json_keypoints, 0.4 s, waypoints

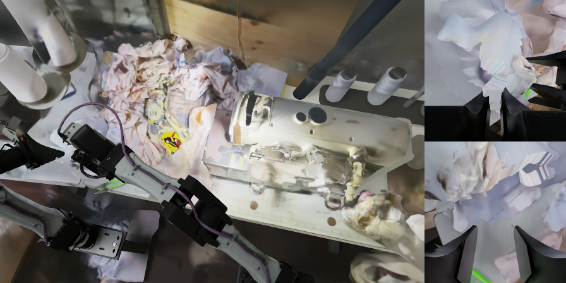R 233 313 41, 24 68 -70, 95 -30 3, 48. L 216 438 59, 74 -51 -44, -2 -67 75, 10. Camera 7 -95 867, 39 9 -91, 21 -98 0
{"right": {"points": [204.8, 232.1, 125.0, 200.8, 323.6, 40.4, 265.6, 302.9, 42.3]}, "left": {"points": [126.6, 499.4, 110.9, 215.2, 428.0, 70.0, 215.8, 448.2, 47.4]}}

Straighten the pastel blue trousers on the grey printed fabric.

{"right": {"points": [202.6, 237.2, 114.3, 194.9, 329.9, 31.4, 259.5, 310.5, 31.1]}, "left": {"points": [126.6, 499.4, 110.9, 215.2, 430.2, 67.6, 215.7, 445.8, 49.9]}}
